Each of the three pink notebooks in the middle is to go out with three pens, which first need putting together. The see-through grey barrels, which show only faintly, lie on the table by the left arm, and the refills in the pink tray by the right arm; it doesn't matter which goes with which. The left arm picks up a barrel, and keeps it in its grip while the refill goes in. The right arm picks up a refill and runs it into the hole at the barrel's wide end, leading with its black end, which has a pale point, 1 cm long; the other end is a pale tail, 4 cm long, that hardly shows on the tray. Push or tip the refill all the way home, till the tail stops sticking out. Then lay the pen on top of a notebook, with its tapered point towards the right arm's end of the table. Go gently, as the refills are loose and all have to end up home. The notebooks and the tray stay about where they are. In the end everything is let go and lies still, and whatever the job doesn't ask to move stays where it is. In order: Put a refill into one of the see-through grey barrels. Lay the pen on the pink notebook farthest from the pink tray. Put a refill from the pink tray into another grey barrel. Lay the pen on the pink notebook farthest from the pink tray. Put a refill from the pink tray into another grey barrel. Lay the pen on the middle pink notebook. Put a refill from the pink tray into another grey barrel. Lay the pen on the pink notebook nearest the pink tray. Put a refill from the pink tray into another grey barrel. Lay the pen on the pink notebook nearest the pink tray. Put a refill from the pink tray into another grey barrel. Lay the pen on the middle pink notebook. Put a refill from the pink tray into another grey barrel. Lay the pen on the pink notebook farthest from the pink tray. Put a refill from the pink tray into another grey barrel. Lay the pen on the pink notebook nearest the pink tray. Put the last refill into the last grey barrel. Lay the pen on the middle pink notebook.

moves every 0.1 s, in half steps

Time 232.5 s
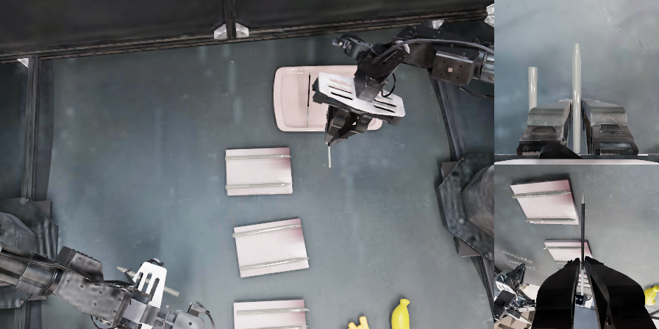C571 R532698327466590473594530484002 L453734258501600500531499595007

R492484501
R494488499
R496492500
R498496500
hold
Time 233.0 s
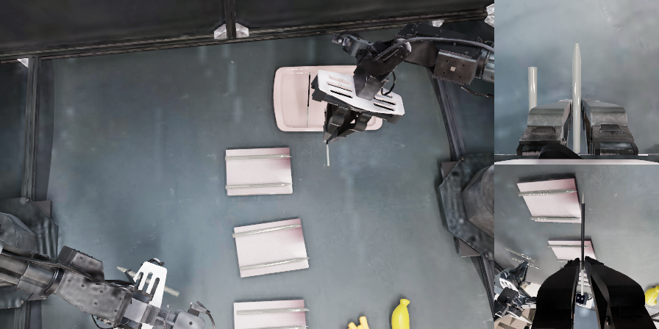C571 R531696327465590474594532485002 L453734258500600500531500595007

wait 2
R498498498495500506498 L504498500500500498494
R499496494489500509498 L506492501500500496494
R497492490480502516498 L510480497499500492494
R498490484472504521498 L517468496495500487494
R495484475465504526498 L525456493492496481494
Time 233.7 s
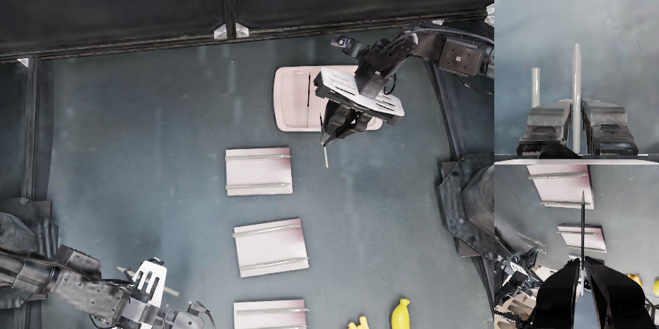C571 R529693324455581464589541481002 L454731258503600500532499595007

R494480467463502528498 L529450491490494479494
R492478465461502528498 L528454499486482478494
R492478463461502528498 L528458503484472478494
R490478463461502526498 L530462515480464480494
R490478463461502526498 L532464520478462479494
